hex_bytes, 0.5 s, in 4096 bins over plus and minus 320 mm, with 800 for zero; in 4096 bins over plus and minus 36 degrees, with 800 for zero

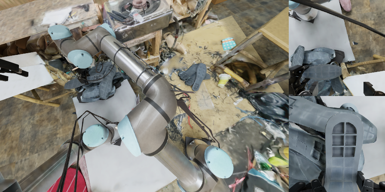R -445 526 336, -25 96 -15, 16 -11 -98, 64. L -582 298 223, -3 98 17, -98 0 -17, 88. Camera 802, -9 93 36, 100 9 0

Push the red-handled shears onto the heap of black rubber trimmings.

7FA83F6B0800800800000800800800800800800000
